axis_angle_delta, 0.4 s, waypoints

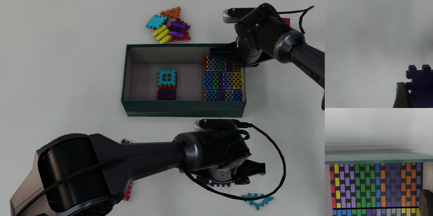R 448 -91 77, 24 -1 -97, -1 -100 0, 2. L 170 -28 69, 1 0 -100, -1 -100 0, 47. Camera -12 24 856, 40 9 -91, 3 -100 -8

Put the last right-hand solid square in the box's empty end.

right gripper: 0.0
left position: 12.4 5.8 5.1; rotation: 0.70 -0.60 -0.38 0.4; gripper: 3.5
